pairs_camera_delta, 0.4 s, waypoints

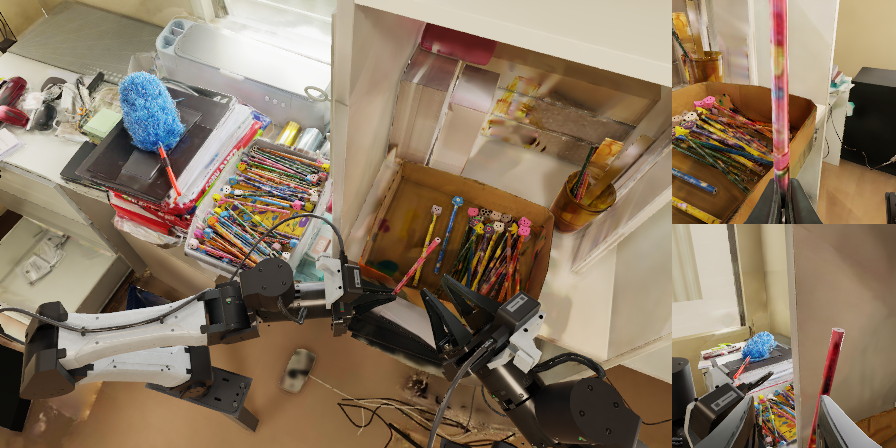R 127 83 526, -58 -76 27, 80 -48 37, 31. L 79 110 669, 100 -6 8, 9 85 -52, 6. Camera 962, 2 -51 -86

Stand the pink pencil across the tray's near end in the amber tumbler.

R: position x=+5 y=-25 z=+8 rotation rx=-0.6 ry=-8.1 rz=+3.6 grip=+9 | L: position x=-1 y=+1 z=-2 rotation rx=+0.8 ry=+1.9 rz=+0.1 grip=-6
